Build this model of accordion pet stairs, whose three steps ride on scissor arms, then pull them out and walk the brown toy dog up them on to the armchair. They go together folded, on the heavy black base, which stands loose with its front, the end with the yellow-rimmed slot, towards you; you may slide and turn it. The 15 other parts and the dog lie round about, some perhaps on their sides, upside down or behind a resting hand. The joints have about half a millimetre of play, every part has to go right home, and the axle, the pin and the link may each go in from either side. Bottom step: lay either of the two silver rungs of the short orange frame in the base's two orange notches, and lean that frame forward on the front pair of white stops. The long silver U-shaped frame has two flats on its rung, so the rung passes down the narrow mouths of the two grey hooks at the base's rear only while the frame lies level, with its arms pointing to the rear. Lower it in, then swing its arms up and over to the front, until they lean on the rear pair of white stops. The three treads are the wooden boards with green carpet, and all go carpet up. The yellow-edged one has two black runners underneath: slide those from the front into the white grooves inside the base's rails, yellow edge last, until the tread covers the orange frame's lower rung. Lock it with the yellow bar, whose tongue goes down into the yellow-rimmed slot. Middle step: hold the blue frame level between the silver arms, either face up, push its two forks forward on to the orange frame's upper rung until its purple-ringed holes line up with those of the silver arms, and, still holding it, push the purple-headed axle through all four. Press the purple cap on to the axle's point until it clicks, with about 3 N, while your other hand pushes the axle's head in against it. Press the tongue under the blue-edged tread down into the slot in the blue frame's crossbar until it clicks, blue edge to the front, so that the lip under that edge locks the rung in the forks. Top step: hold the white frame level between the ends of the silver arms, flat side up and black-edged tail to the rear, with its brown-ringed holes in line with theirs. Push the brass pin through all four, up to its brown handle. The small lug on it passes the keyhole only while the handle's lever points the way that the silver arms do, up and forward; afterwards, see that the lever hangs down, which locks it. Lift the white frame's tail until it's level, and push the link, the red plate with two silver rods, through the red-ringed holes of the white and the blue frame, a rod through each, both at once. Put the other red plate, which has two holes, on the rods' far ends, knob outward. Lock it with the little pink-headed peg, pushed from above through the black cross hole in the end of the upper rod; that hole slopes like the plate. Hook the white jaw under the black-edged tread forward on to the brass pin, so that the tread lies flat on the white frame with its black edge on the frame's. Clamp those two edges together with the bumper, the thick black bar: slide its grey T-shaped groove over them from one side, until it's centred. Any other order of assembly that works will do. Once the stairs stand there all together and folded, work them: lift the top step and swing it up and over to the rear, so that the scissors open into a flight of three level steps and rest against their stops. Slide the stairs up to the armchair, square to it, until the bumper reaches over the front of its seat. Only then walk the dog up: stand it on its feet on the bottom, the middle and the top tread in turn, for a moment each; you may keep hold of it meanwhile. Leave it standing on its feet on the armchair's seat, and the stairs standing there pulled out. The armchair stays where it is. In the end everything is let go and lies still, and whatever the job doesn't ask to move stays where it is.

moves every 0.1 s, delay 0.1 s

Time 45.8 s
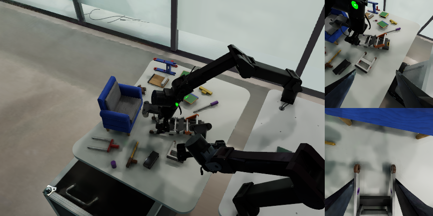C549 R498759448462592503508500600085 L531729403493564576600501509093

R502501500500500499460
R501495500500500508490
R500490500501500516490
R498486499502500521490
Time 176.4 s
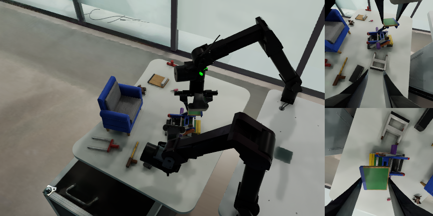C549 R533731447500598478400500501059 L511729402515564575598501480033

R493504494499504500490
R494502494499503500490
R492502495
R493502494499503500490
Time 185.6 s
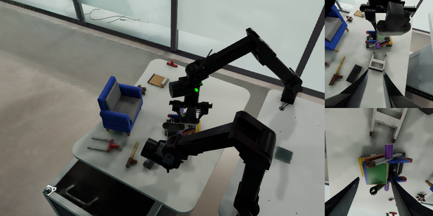C549 R529739445497600493401498514074 L512730403516568572598495483033

R507483503493513505500 L504509500485488493500
R505477504490516509500 L505509501483486493500
R503476503489517510500 L504510501483485494500
R508481505489517510500 L504510501483483495500
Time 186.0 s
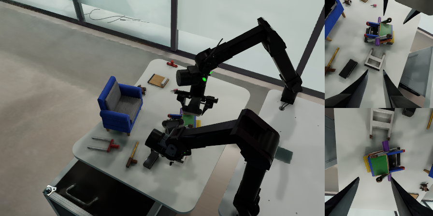C549 R533731447488598485405493530074 L514733404514578561599485497033

R512485507489517510500 L503510501484482496500
R514489509489517510500 L502509501485481498500
R514491510488517510500 L501509501486480500500
R515494511488516510500 L500509502488479502500
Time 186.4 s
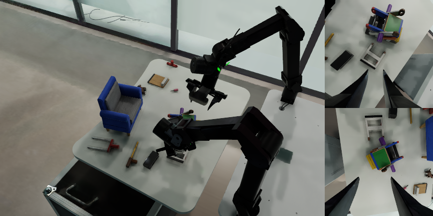C549 R541726451474594477415489551074 L517736405508588547596481520033

R515495511488516511500 L501510501489478503500
R515497511487515511500 L501509501490478504500
R516498511487515511500 L500508502491477505500
R516498512487514511500 L499508502493477506500
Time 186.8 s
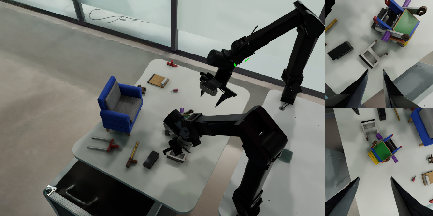C549 R550726456458586471428489569074 L519740406496593536589487544033

R517497512486514511500 L499509502495476507500
R517499512486513512500 L499509502497476508500
R518500513486513512500 L499508503498477509500
R515504512487512512500 L497507502500478509500
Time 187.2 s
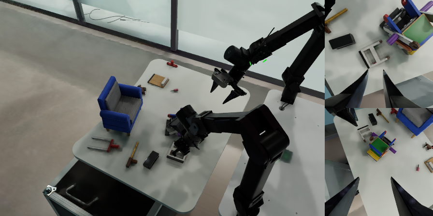C549 R560727461442574467444493582074 L521743408482594527575495566033

R511507509488510511500 L496506501501480509500
R507506507490507509500 L495505501501483508500
R500500504494504506500 L496506502502483509500
R496496500498501504500 L497507502504481510500
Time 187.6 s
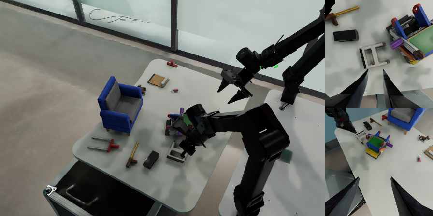C549 R566731465431564465455500589074 L523745409469592524560499580033

R496497499 L495508501504484509500
R497498500 L492507501503488507500
R497499500 L491506501501492506500
R497499500 L492506501501494505500
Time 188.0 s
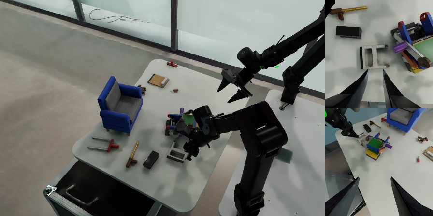C549 R566730465430562465456500590074 L523748410460589522547499588033

R498499500 L493506500501494505500
L493506500501494505500
L493504500500495505500
L493501499500497504500
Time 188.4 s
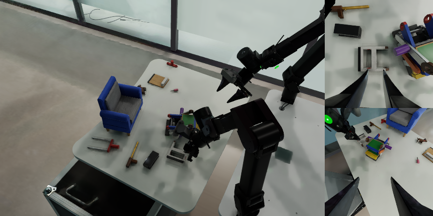C549 R565730465429562465455500590074 L522750411458588522543498590033

L494500498499497504500
L494499497499498504500
L494499497499498503500
L494499497499498503500
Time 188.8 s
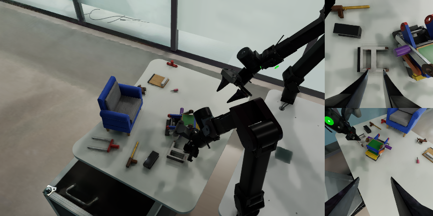C549 R565730465429561465455500590074 L522751411457588522542498591033

L495499497499498503500
L495499498499498503500
L497500499
hold
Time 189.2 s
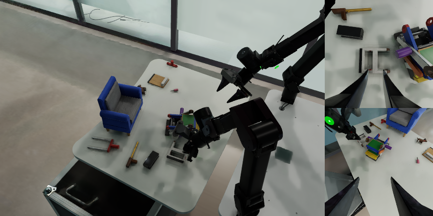C549 R565730465429561465455500590074 L521751410454587520541500591033

hold
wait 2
L496506501
L492512503
L492513504
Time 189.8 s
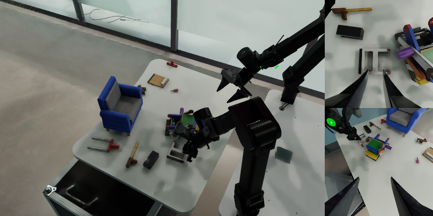C549 R565730465429561465455500590074 L520752410454586520540501592033

L493510504
L497505504
L499504503
L499505503
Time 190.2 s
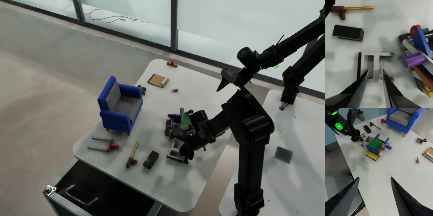C549 R565730465429561465455500590074 L517756411453586519539501592033

L499506503
L498506503
L498507503
L498506503
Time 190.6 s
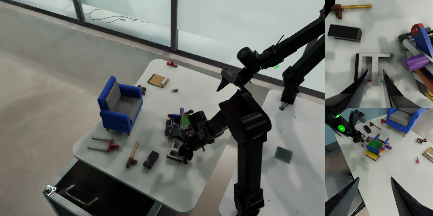C549 R565730465429561465455500590074 L517758411453586519539501592033

L500503503
L501501502
L502501501
L502501501
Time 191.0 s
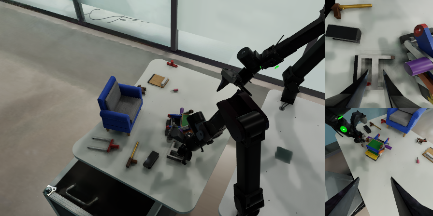C549 R565730465429561465455500590074 L516759412453586519539501592033

L502501501501501499467
L502501501501501499467
L501501500500501499482
L502501500500501499487
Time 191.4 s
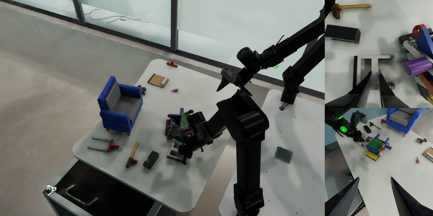C549 R565730465429561465455500590074 L516759412453586520540500592014

L502501500500501499487
L502501500500500499487
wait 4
R509486509500498500500 L505480494
R518471519500496500500 L509459489
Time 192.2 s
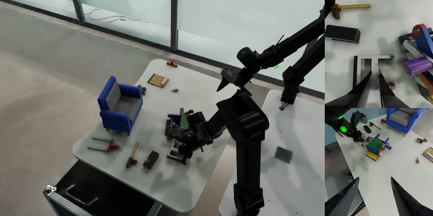C549 R566729466429561465456500590074 L516758412454586520540500592014

R524463522501494499500 L512447483
R527466519501492498500 L516450478499500502490
R520482509500493498500 L516459476
R511496499499495498500 L513466477497500502490
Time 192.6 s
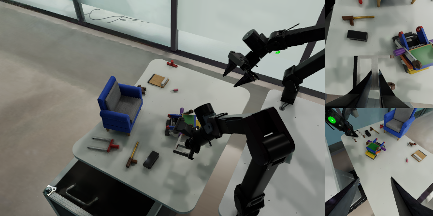C549 R572715475430560462452499588074 L523740407456587523541497591014

R505502496500497498500 L511469479497500502490
R501500498 L504479487498499503490
L504478488499499503490
L507472485499500503490
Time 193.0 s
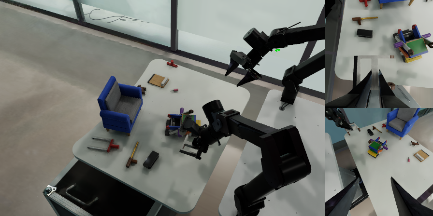C549 R574715475432561460450500586074 L528730400457588521542499591014

L509464483500500503490
L504477489499500503490
L505478490499500503490
L508471490499500503490
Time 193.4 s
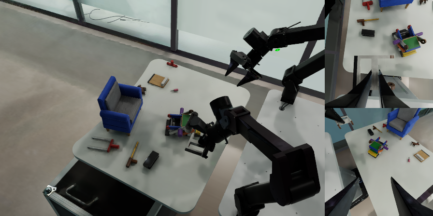C549 R574715474432562460449500586074 L532721396458588522544498590014

L510463490500500504490
L508470505499501504490
L506476520499501503490
L504481527500501503490
